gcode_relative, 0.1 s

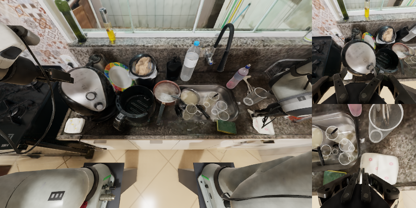R 333 -617 85, 17 3 -99, -11 -99 -4, 9. L 347 361 398, 49 -1 -87, -3 -100 0, 88. Camera 67 0 716, 49 0 -87, 0 -100 0

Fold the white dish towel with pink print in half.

T1 G91 G1 X-0.6 Y-6.6 Z5.3 A1.4 B-0.1 C0.1 S0.2
